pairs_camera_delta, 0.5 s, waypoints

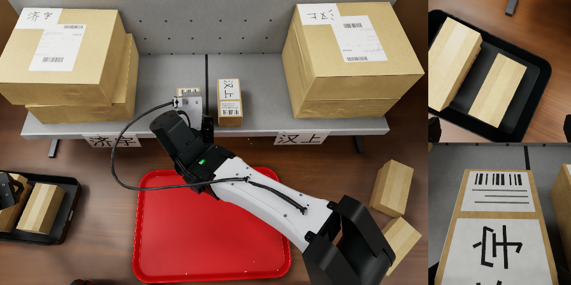R -60 -58 679, -7 -53 85, 100 -4 6, 60. L -467 113 587, -11 2 99, 94 -33 11, 93. Camera 784, 1 -46 -89

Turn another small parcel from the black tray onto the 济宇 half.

R: position x=+6 y=-35 z=+27 rotation rx=+1.3 ry=+2.7 rz=+1.0 grip=-40 | L: position x=-108 y=+16 z=+9 rotation rx=-12.6 ry=+11.1 rz=+25.9 grip=+1
